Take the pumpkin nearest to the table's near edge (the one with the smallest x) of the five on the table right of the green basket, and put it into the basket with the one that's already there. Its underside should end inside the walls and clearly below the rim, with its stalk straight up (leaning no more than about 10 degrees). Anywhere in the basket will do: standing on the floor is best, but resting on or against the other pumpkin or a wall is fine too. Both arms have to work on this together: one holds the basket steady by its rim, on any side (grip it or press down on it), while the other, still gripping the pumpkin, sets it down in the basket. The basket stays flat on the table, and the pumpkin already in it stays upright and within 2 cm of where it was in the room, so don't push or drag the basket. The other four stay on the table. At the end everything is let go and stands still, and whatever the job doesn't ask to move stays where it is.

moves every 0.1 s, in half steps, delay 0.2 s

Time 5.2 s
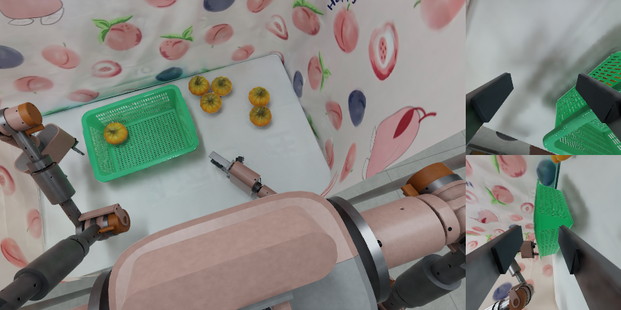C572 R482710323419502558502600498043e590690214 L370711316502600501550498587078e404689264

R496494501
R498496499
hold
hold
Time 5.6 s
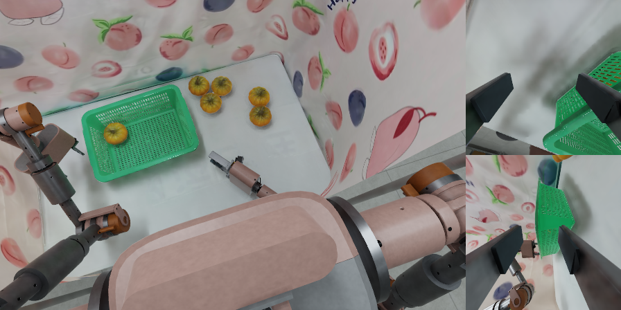C572 R482709322418502558501600499043e590690214 L370711316502600501550498587078e404689264

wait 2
R481496513
R461494523
R447492534
R442490536e480534561
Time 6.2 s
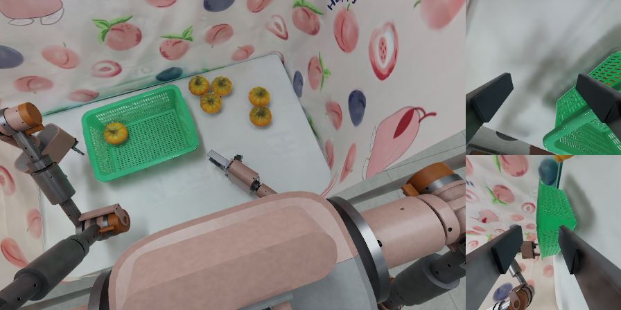C572 R480708324419502558501600499043e589691216 L370711316502600501550498587078e404689264

R453490529e491530556
R465492518
R482498509
R494500504
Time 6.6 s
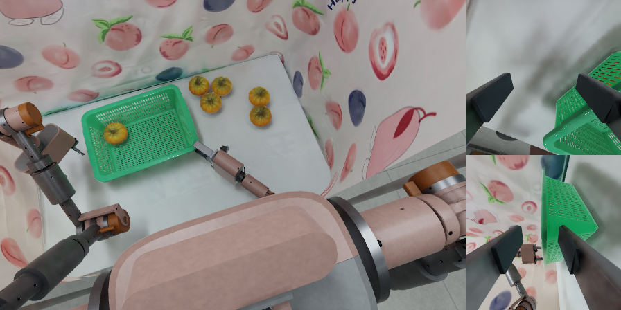C572 R469706330419501558500600499043e584696225 L370711316502600501550498587078e404689264

hold
hold
hold
R500500500500500500460
R500500500500500500460
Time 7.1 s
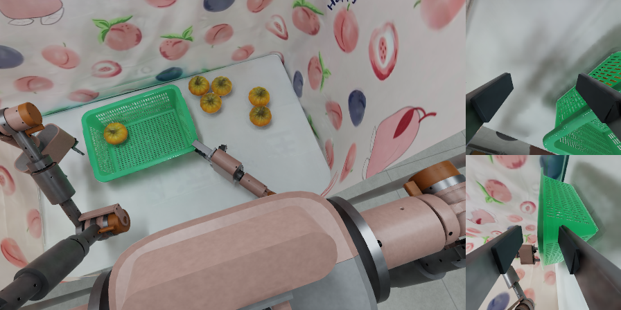C572 R468706331419501558501600499043e584697227 L370711316502600501550498587078e404689264

R500500500500500500477
R500500500500500500494
R500500500500500500494
R500500500500500500494
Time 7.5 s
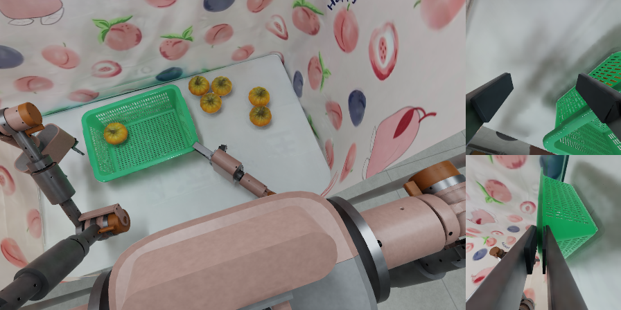C572 R468706331419501558501600499007e584697227 L370711316502600501550498587078e405689264

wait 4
L498492499503500505500e504502499
L496468499509500518500e514506494
L495438496517498531500e524510491
L501420492526498536500e531512487
L507414485529496534500e534512486
L511426480526496525500e531510489
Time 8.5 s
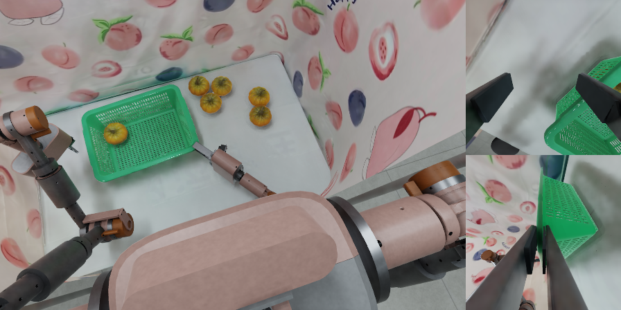C572 R468706331419501558501600499007e584697227 L369702315486599510549498587078e407690263

L509452486519498514500e521506492
L506480494508498507500e509502497
L503496499
hold
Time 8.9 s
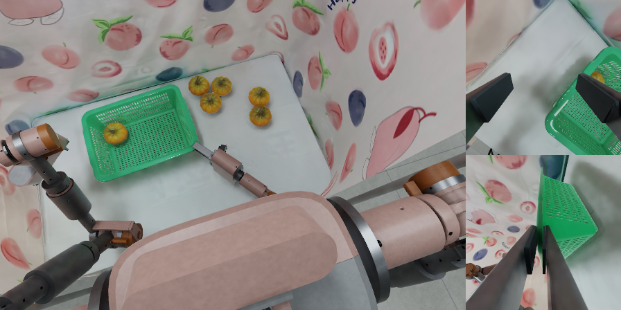C572 R468706331419501558501600499007e584697227 L370689312471593524547492588078e412692261

hold
hold
L502500507500504500500e499500502
L510498533503514503500e499498502
L524494564506528508500e501498503
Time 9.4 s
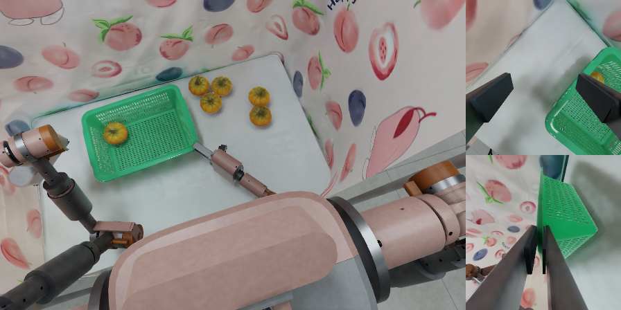C572 R468706331419501558501600499007e584697227 L370689312470592524548493588078e413692260

L543494596508544513500e503498505
L567494620510554514500e503498505
L596494638514564515500e502496507
L628498646516572516500e504496506
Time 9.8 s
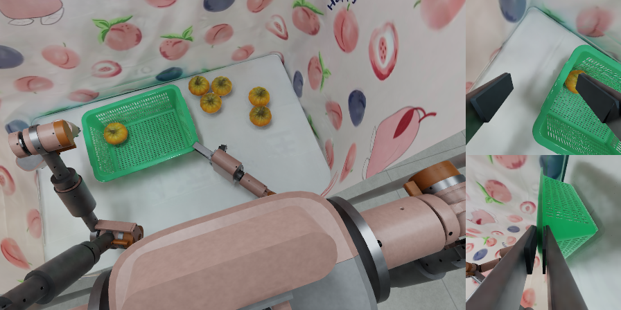C572 R468706331419501558501600499007e584697227 L377688328471589536567493573078e413692261

L660502642517576514500e504496508
L693506631519580512500e506496508
L718512612520582511500e506496506
L739520585519580506500e506496508
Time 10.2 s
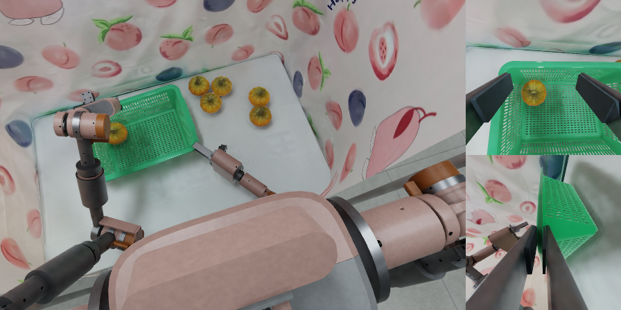C572 R468706331419501558501600499007e584697227 L405688358487580558596495528078e414691262

L747526554518576502500e506496508
L744530526517572499500e508496507
L735536500516568497500e508496507
L714536480515560492500e507498504
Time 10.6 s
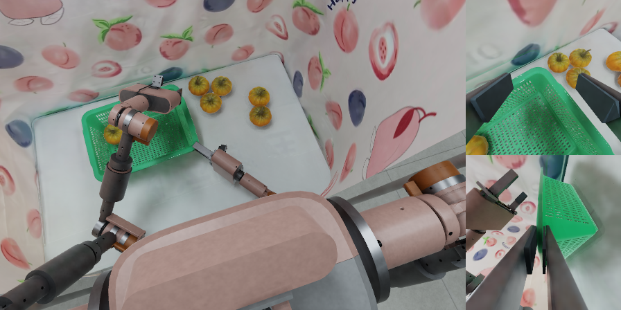C572 R468706331419501558501600499007e584697227 L454691374521571567596499470078e415690264

L692538463513552492500e505498504
L663536456511544491500e505498504
L632532454507536492500e505496504
L601526459504526493500e505496504
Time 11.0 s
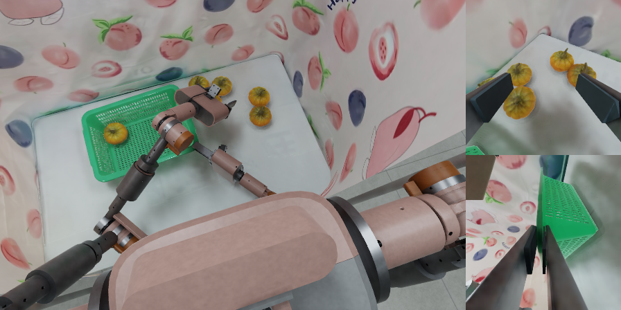C572 R468706331419501558501600499007e584697227 L497698370552562559575501434078e416689265

L573520469504518495500e503498503
L542514480503510497500e502500501
L515506492e500500500
hold
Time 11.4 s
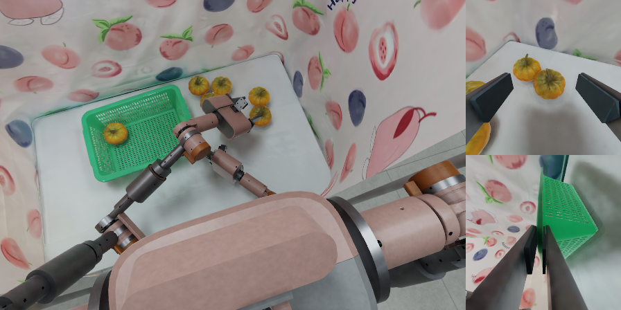C572 R468706331419501558501600499007e584697227 L516703362565557551562500421078e417689266

hold
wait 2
L510506503500502500500e497492510
L530522510500504500500e495480528
L544542518e492464544
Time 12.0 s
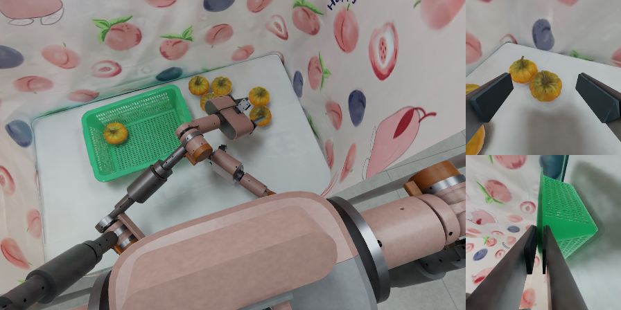C572 R468706331419501558501600499007e584697227 L518703362566556551561500421078e417688267

L541556528499504502500e492456552
L526556531e493456548
L509538526e493468534
L500516513e496486513
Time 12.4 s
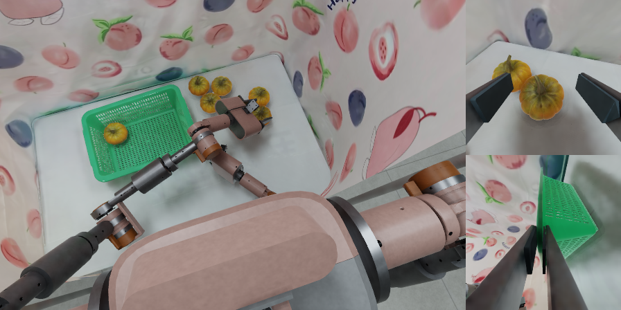C572 R468706331419501558501600499007e584697227 L526712366567556549559500419078e416682274

L499504502
L500500500
hold
hold
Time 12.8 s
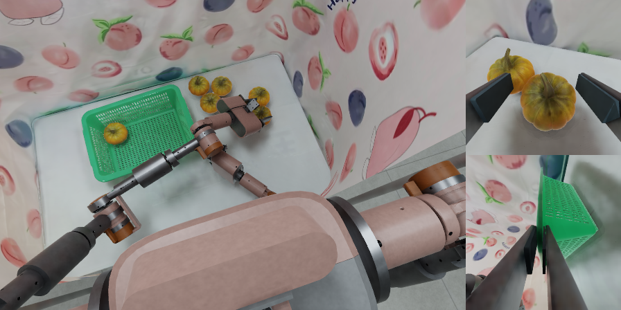C572 R468706331419501558501600499007e584697227 L526716369567557549559501419078e415679277

L500500500500500500460
L500500500500500500460
L500500500500500500460
L500500500500500500460
L500498500500500500472
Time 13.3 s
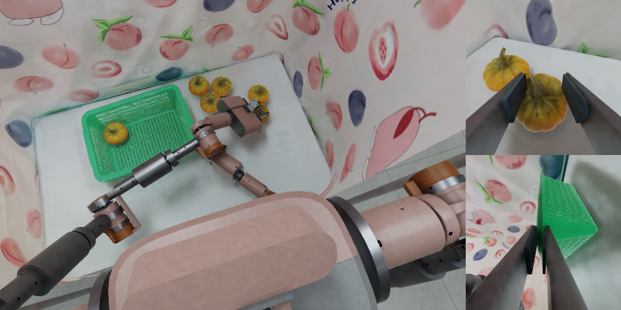C572 R468706331419501558501600499007e584697227 L526715369567556549559500419036e415679277

L500500500500500500492
hold
L500500500500500500495
hold
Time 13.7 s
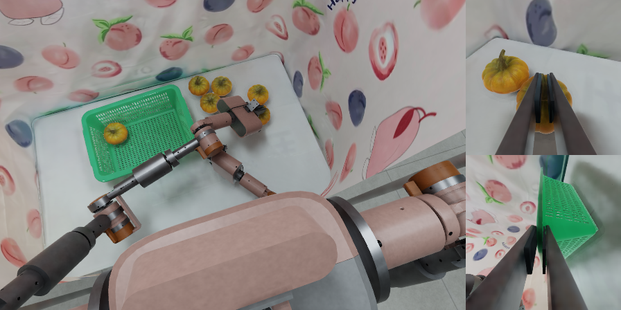C572 R468706331419501558501600499007e584697227 L526715369567556549559500419006e415679277

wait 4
L499486497e501502498
L495448490e499504496
L487400481e497506495
L474368475e498506493
L459364472e498508493
L452384474e498506493
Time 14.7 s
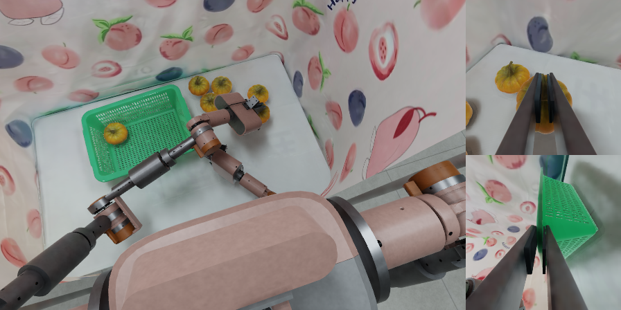C572 R468706331419501558501600499007e584697227 L524702366566557548559500419006e415680276

L464424482e499504496
L483468493e499502497
L496492499
hold
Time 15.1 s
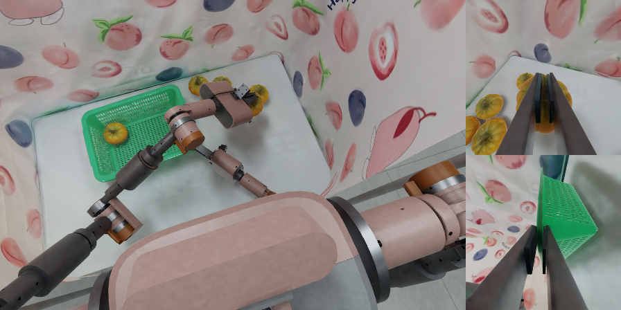C572 R468706331419501558501600499007e584697227 L516683362567556549559500419006e414681275

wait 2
L493500502e501502498
L472498510497498501496e499504496
L441498519497498503496e498506493
L414496527495500503496e495510490
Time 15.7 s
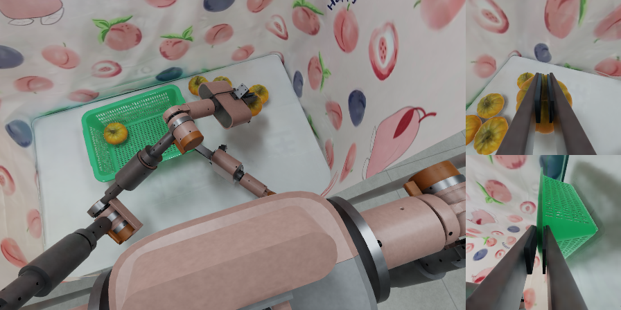C572 R468706331419501558501600499007e584697227 L515683362566557549559500419006e414681275

L393498525493500502496e494512486
L374498519491500501496e495514482
L365502509492504499496e496516480
L358504497495506496496e497518478
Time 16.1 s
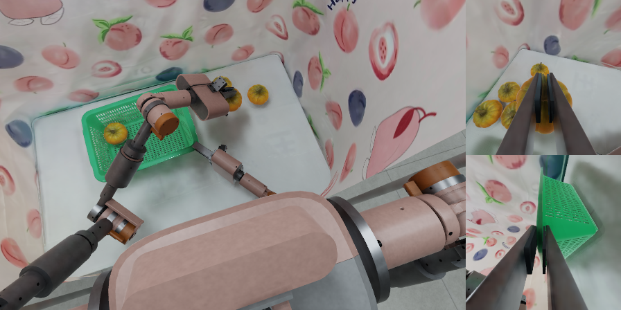C572 R468706331419501558501600499007e584697227 L496682366565560546558500418006e414683273

L359506482497508495496e498520474
L364508471500510494496e497516476
L374510462501512492496e499516477
L386510455503510490496e500514479
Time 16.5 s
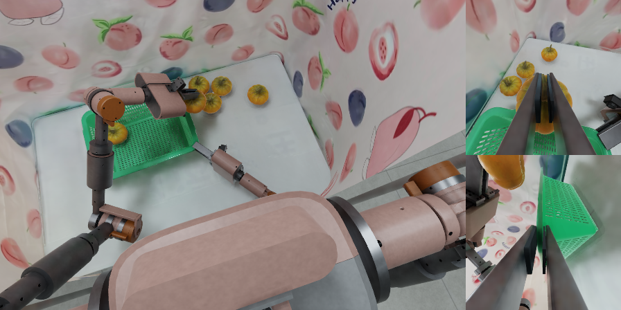C572 R468706331419501558501600499007e584697227 L468683364569561540552498414006e413686268

L403508454507510492496e502514480
L423506459508508494496e503510484
L443506467506504496496e502508488
L467504479503502497496e501506492
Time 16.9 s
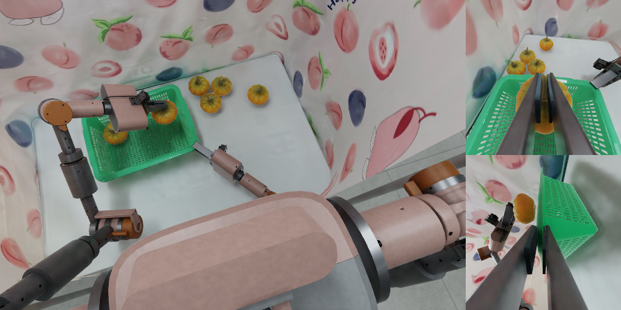C572 R468706331419501558501600499007e584697227 L446685355575556535544499410006e413689264

L488502492e501502498
L496500499
hold
hold
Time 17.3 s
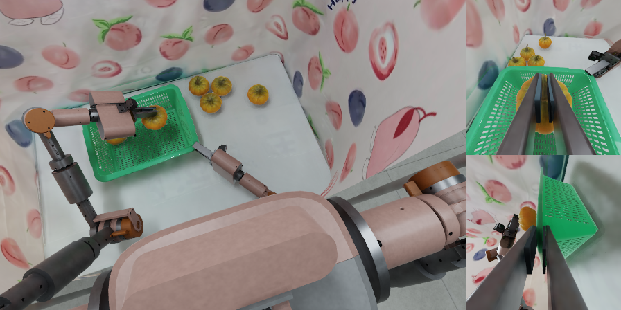C572 R468706331419501558501600499007e584697227 L440686351576554536542500409006e413690262

hold
L501532503e504508489
L500608506e512524462
L500672500e519534441
L501652492e516528450
L501576490e508514475
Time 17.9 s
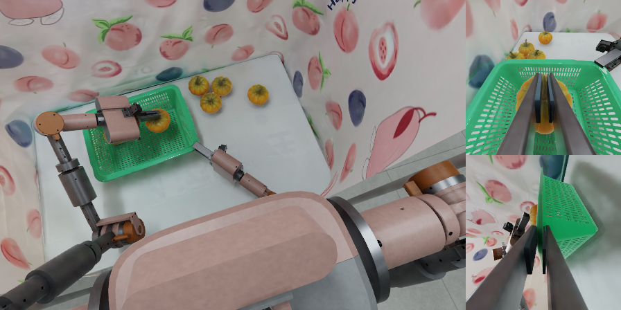C572 R468706331419501558501600499007e584697227 L440699352577553536541502409006e415692259

L501518496
hold
hold
hold
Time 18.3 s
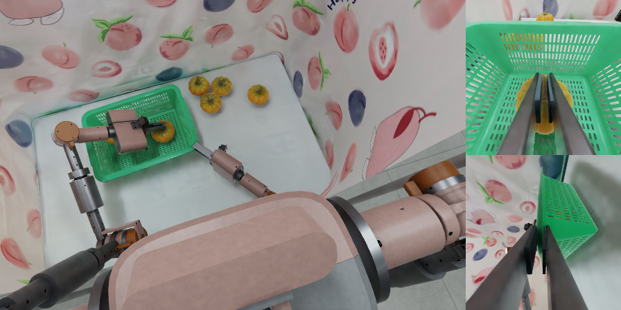C572 R468706331419501558501600499007e584697227 L440714351577553536542500409006e416696253

L498500499500500500532
L500500500500500500532
L500500500500500500516
hold
hold
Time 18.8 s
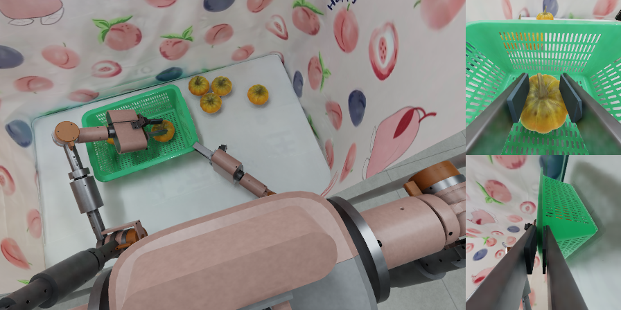C572 R468706331419501558501600499007e584697227 L440714351577553535542500409037e416695253

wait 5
L487460496e496492513
L461386485e488478538
L454370481e486474544
L473428491e492484525
L492484498
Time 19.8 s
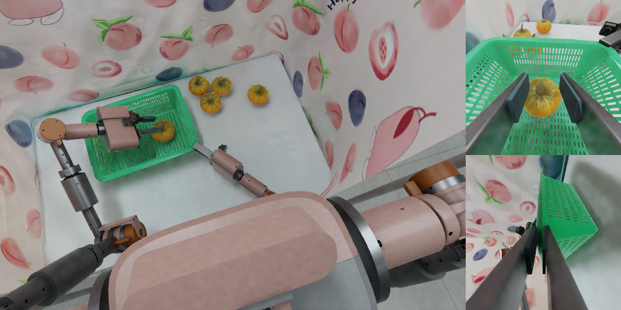C572 R468706331419501558501600499007e584697227 L436701348577554535541499409037e415694256

hold
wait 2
R500500500500500500524
R500500500500500500524
R500500500500500500512
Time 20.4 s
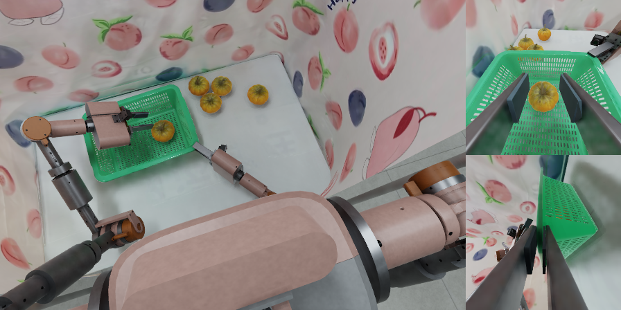C572 R468706331419501558501600499013e584697227 L434695348577553535541501409037e414692259

hold
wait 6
R513500492
R525500481
R536500474
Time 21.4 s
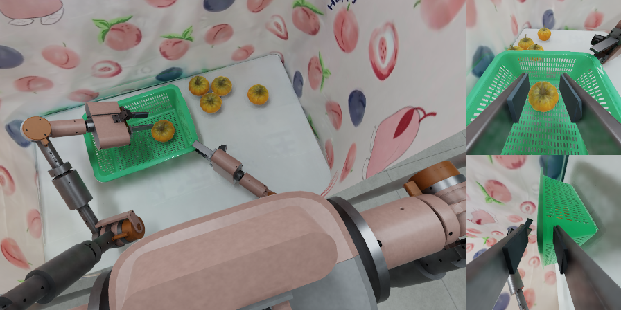C572 R469706331419501558501600499030e584697226 L434695348577554535541501409037e415692259

R538500472
R532502479e535494484
R524502485e532498493
R511502491
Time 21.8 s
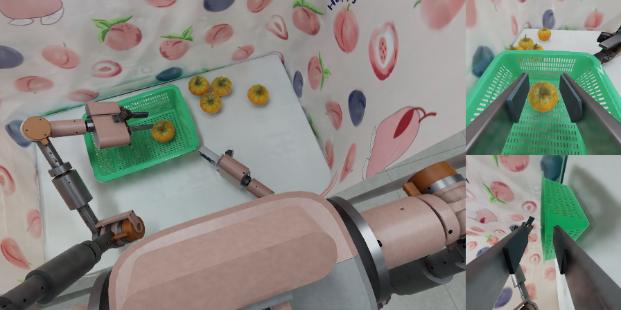C572 R475706326419501558501600499030e589695222 L434695348577554535541501409037e415692259

R503500497
hold
hold
hold
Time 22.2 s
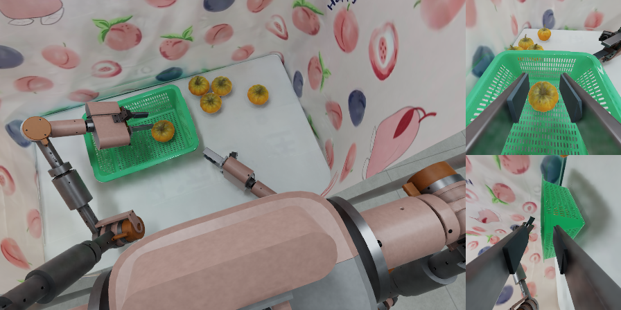C572 R477706325419501558501600499030e592694221 L434695348577554535541501409037e415692259

hold
hold
hold
hold
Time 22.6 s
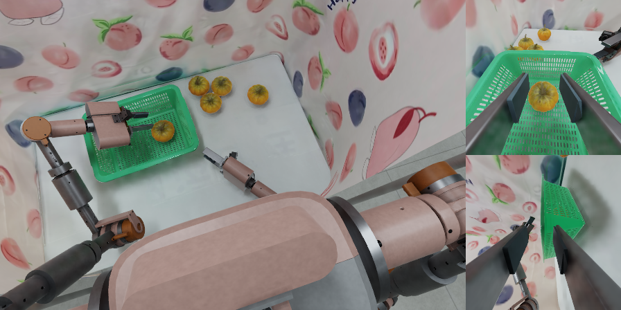C572 R477706325419501558501600499030e592694221 L434695348577554535541501409037e415692259

hold
hold
hold
hold
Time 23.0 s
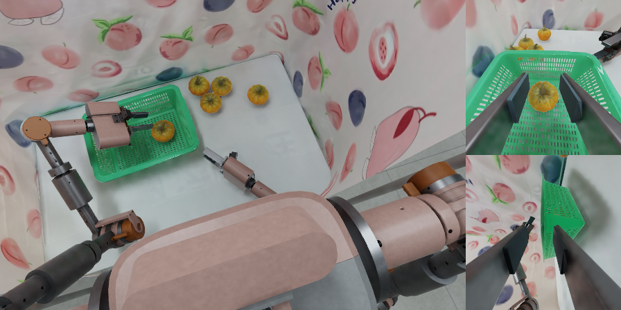C572 R477706325419501558501600499030e592694221 L434695348577554535541501409037e415692259

hold
hold
hold
hold
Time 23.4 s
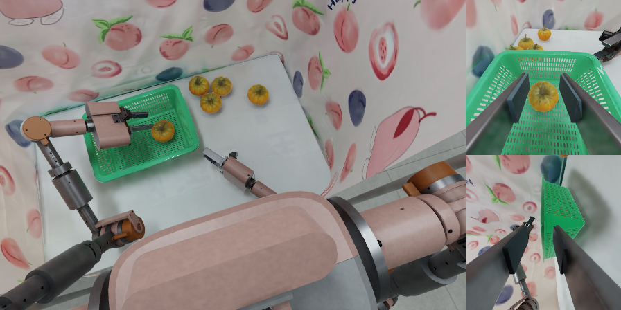C572 R477706325419501558501600499030e592694221 L434695348577554535541501409037e415692259

done
